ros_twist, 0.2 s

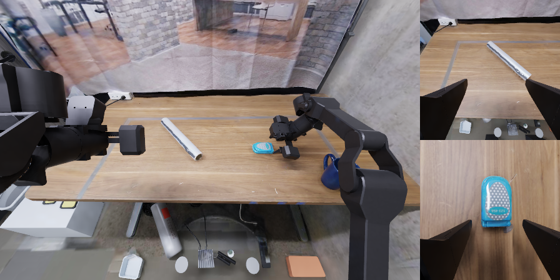R 519 -247 50, 21 34 -92, 98 -1 22, 74. L 353 258 268, 76 1 -65, 1 -100 0, 86. Camera 88 20 540, 68 1 -73, 1 -100 -1

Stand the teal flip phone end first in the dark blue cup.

right_twist: {linear: {x: 0.010, y: 0.009, z: -0.071}, angular: {x: 0.00, y: 0.00, z: 0.00}}
right_gripper: {position: 0.065}
left_twist: {linear: {x: 0.000, y: 0.000, z: 0.000}, angular: {x: 0.00, y: 0.00, z: 0.00}}
left_gripper: {position: 0.086}
